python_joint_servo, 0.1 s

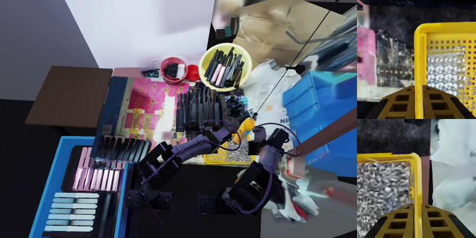R joints -38 85 48 -32 -19 -38, 276 -320 79, 46 4 -88, 7 -100 -1, 4. L joints -51 102 69 -46 -15 -53, 255 -79 75, 31 3 -95, 7 -100 -1, 4. Camera -86 27 1003, 47 3 -88, 6 -100 0
right.servo_j([-0.668, 1.484, 0.830, -0.552, -0.323, -0.666])
right.gripper.move(0.004)
left.servo_j([-0.891, 1.779, 1.196, -0.808, -0.261, -0.931])
left.gripper.move(0.004)

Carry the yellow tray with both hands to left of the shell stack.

right.servo_j([-0.669, 1.485, 0.840, -0.558, -0.347, -0.687])
right.gripper.move(0.000)
left.servo_j([-0.890, 1.777, 1.204, -0.805, -0.281, -0.933])
left.gripper.move(0.000)
